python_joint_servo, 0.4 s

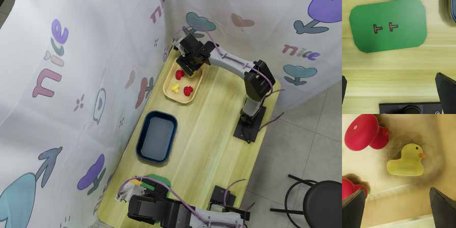R joints -19 99 74 -44 -2 0, 346 -344 94, 36 -9 -93, -32 -95 -3, 63. L joints 11 86 111 -86 5 10, 282 274 313, 50 1 -87, -1 -100 -1, 87. Camera 234 183 1348, 9 -22 -97, -93 -38 0
right.servo_j([-0.334, 1.720, 1.297, -0.769, -0.028, 0.006])
right.gripper.move(0.063)
left.servo_j([0.186, 1.496, 1.940, -1.503, 0.084, 0.172])
left.gripper.move(0.087)

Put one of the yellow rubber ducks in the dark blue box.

right.servo_j([-0.332, 1.743, 1.300, -0.769, 0.004, 0.013])
